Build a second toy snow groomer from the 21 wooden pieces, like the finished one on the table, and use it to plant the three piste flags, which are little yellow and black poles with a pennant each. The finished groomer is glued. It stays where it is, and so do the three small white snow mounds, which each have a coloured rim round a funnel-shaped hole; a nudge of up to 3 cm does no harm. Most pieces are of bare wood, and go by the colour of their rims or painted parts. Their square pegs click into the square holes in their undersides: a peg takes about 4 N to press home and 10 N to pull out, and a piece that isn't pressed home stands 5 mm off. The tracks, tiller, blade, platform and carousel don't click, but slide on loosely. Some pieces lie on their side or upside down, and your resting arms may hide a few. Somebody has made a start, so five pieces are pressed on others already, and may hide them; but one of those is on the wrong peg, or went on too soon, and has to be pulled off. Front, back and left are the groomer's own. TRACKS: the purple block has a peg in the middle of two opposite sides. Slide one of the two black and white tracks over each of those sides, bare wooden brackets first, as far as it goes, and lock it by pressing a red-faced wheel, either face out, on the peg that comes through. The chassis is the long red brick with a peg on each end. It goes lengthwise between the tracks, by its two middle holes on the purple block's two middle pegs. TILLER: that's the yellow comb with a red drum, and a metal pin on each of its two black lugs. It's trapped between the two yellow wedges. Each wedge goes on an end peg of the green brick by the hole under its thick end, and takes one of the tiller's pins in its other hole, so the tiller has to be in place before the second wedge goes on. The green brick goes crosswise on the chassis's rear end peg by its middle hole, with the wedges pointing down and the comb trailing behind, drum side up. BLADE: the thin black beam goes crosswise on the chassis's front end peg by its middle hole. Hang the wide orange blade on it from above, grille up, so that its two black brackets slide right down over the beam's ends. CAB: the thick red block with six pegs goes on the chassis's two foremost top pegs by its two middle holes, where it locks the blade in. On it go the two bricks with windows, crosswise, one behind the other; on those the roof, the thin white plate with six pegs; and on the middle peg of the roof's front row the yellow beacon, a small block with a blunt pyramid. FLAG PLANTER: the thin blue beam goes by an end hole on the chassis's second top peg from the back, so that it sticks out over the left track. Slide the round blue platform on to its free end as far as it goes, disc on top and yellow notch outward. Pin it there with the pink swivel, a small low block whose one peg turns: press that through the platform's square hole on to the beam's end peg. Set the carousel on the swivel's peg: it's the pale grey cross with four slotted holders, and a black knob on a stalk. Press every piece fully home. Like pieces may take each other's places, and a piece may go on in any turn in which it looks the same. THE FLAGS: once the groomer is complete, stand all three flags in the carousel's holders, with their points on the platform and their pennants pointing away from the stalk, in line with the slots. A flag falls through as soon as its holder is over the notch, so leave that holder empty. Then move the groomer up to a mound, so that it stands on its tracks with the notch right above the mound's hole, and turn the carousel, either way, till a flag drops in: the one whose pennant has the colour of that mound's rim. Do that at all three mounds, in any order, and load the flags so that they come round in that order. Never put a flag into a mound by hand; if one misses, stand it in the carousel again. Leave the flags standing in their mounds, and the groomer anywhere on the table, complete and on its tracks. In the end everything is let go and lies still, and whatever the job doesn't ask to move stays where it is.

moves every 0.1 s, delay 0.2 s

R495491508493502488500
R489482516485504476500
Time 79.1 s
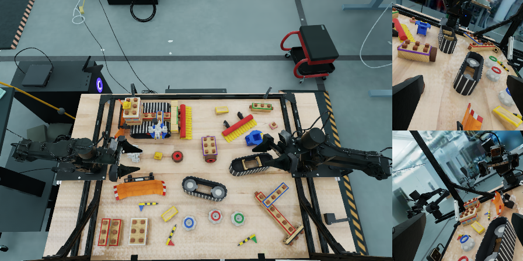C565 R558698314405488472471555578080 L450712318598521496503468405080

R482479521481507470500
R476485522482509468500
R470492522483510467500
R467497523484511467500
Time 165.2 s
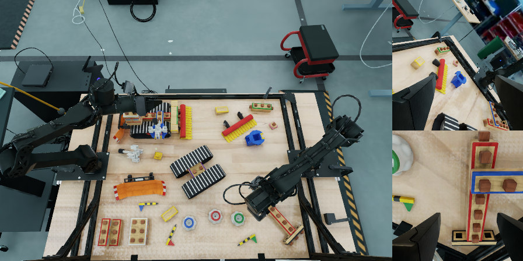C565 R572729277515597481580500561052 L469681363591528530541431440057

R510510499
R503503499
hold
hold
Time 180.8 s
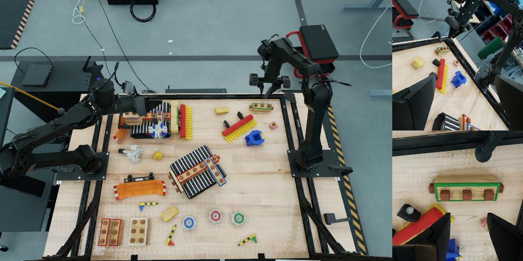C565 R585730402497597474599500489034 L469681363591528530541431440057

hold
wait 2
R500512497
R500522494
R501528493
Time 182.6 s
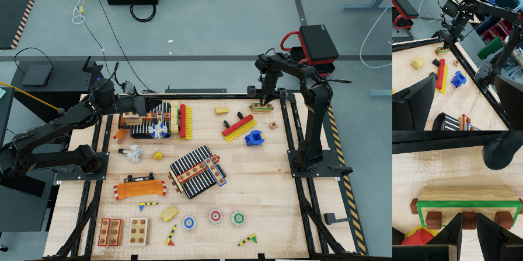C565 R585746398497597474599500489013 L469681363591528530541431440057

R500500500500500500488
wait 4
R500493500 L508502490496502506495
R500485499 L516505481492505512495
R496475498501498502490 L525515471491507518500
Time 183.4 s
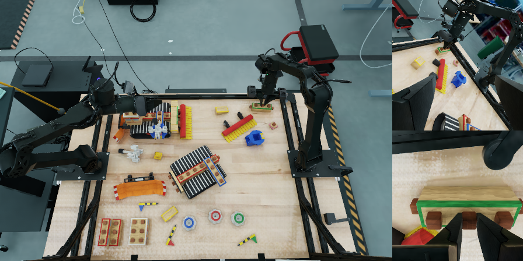C565 R585746398497597474599500489013 L469681363591529530541431441056

R492469497502496504490 L530526466491509522500
R477466491506489513490 L529532460494510524500
R465467484509482520490 L525533457496510524500
R458473479512477525490 L520533453499510524500
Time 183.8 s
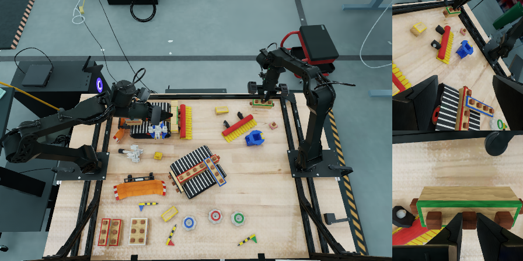C565 R582734397492597477600507495013 L480689349580558514554439442053

R456479478513475527490 L516532453501510524500
R458486476513474526490 L510532452504511524500
R458491476514474526490 L507532450505512524500
R461496476515474525490 L501531451508512523500
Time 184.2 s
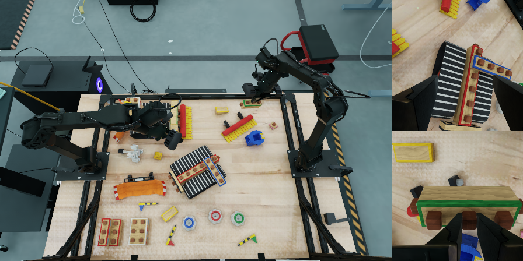C565 R566726389467593486590535527013 L486701332561579505562457434053

R463499475515474525490 L498531451510513522500
R466503472515473525490 L495527459510512519500
R468506471516474525490 L495524466509510515500
R473509469517474524490 L497521478507507510500
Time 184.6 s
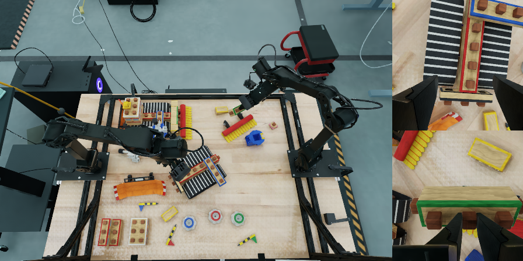C565 R551724379441580487557552563013 L486713312535594507558485420053

R476511466517474524490 L499520486505505507500
R481513462516475525490 L500511494503502503500
R484514460517475525490 L500503498
R491517454517475525490
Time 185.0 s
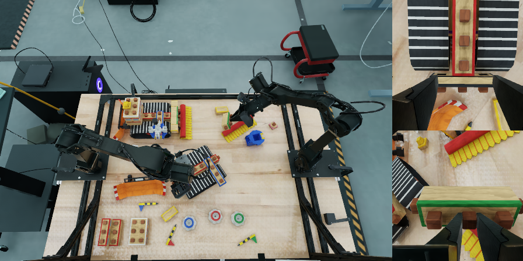C565 R539729365421557477506544590013 L485722304522597514551500414053

R496518451518476525490
R502517452516478523490
R505514454513481520490
R503509464509486515490
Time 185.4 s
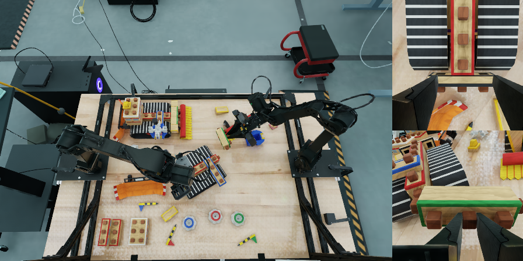C565 R537736346415536461465517592013 L485722304522596514551501414053

R499507471507490510490
R498502486503496505490
R500501495
hold
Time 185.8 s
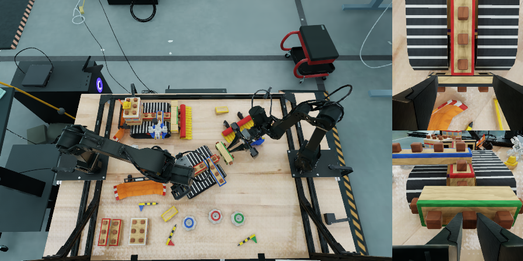C565 R537738335417528452450501587013 L485722304523596514551501414053

hold
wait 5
L503512502
L506523503499500501500
L506527504
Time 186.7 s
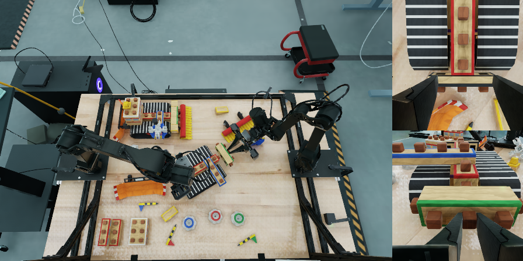C565 R537739334417528452451502587013 L485722304523596514551501414053

L506526503
L505522503
L504519503
L503514502
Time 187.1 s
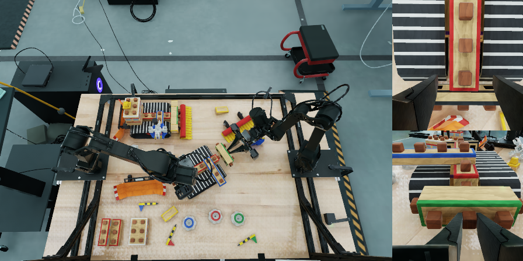C565 R537739334417528452451502587013 L487733305522597513551500414053

L502511502
L501505501
L500502500
L500500500500500500460
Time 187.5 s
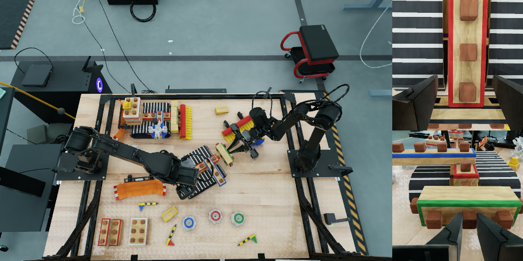C565 R537739334417528452451502587013 L488738306522597513551500414053

L500501500500500500460
L500500500500500500460
L500500500500500500469
L500500500500500500469
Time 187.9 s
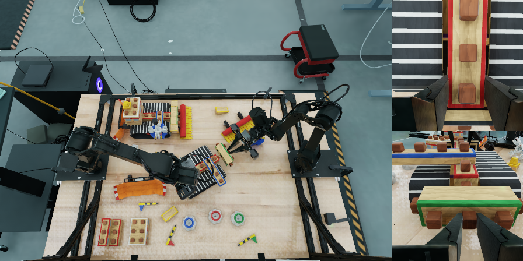C565 R537739334417528452451502587013 L488737306522597513551500414031

L500500500500500500469
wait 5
R497499499500500501490
R495498498500500502490
R496498498
hold
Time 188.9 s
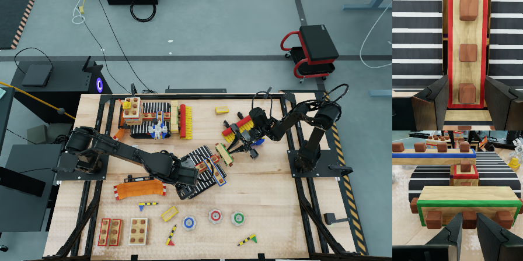C565 R537738334416527452450501587013 L488737306522597513551500414031

hold
hold
hold
R499500499
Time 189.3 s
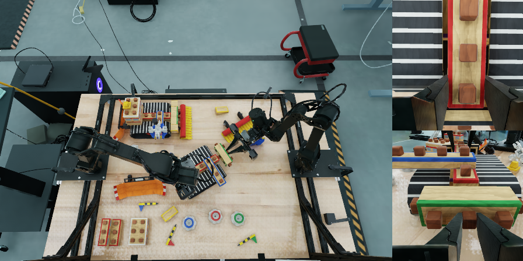C565 R536738334416526452450501587013 L488737306522597513551500414031

R497499498
R497500497 L502500501
R497500497 L504500503
R495500497 L506500504
R494500497 L506500504
R493498495501499501490 L506500504
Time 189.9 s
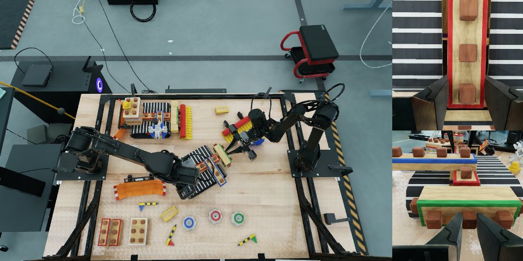C565 R535738333416526452450500587013 L489737306521597513551500414031

R493498495 L506500505
R495498496 L505500504
R497498497 L505500505
R501500500 L499499501
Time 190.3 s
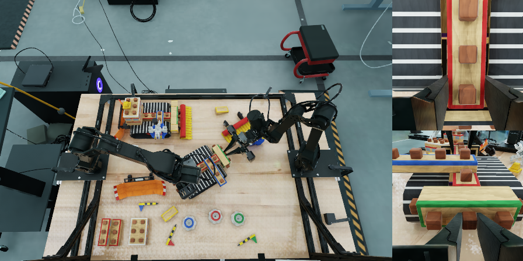C565 R533738332416526452450500587013 L489738306519598511550500414031

R505501503500500500490 L492500496
R504501503 L495500498
R502501501 L498500500
hold
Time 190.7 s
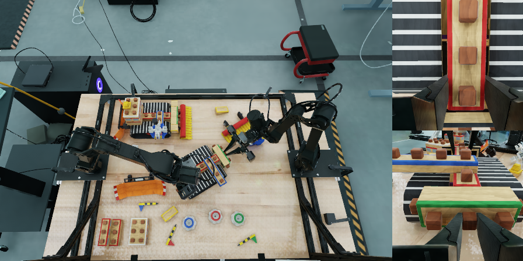C565 R533738332416526452450499587013 L489738306522597513551500414031

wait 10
R501501500500500499519 L498500500500500501519
R501501500500500499519 L498500500500500501519
R500500500500500500515 L499500499500500500517
L500500499
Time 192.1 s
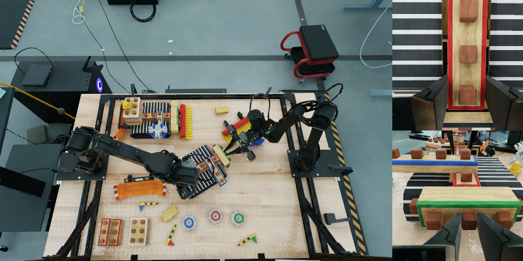C565 R534738332417527452450500587028 L488738306521597514551501414046

hold
hold
hold
R507498504 L499492499
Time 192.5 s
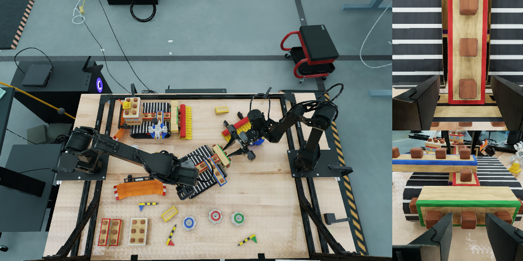C565 R534738332416526452450499587030 L488738306522597513551500414049

R514497508 L497485498
R522495513 L495474497
R527492516 L492468496
R518494510 L495478497
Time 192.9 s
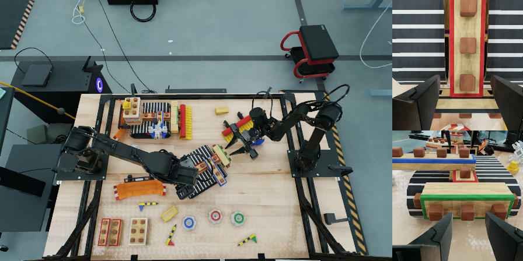C565 R539737335416526452450500587030 L487732305522597513551501414049

R506498504 L498493499
hold
hold
hold
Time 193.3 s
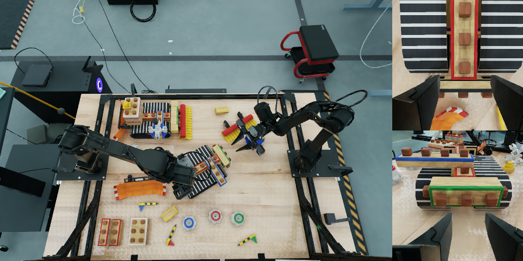C565 R544735338416526452450500587030 L486727305522597513551500414049

hold
L498496489500499501500
L495490478499498501500
L491498463499496500500
L488508454499494500500
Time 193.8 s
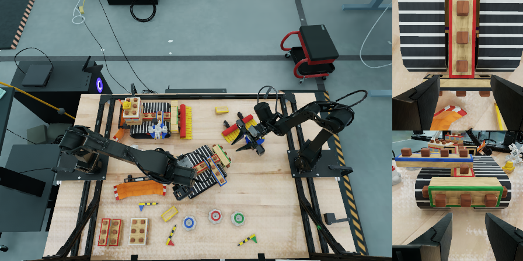C565 R543735338416526452450500587030 L485725301521597514552501414049

L485515451500493500500
L483515452499493500500
L485516460500495500500
L487516468500496500500
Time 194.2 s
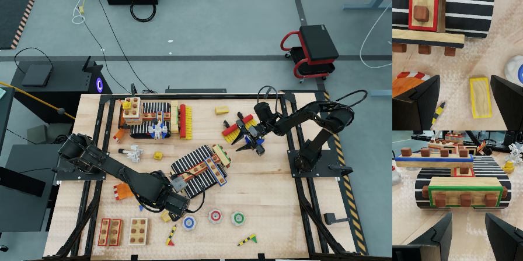C565 R543735338416526452450500587030 L480729285520597515558500419049

L492516481
L496518489500498499500
L499512496
L500504499
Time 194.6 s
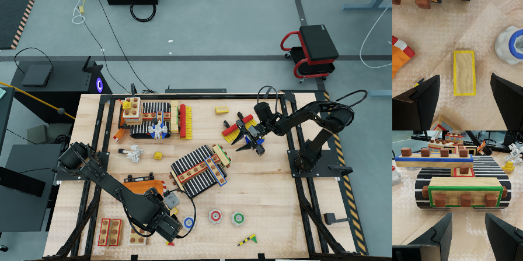C565 R543735338416526452450500587030 L475736273520597516562500422049

hold
hold
hold
hold
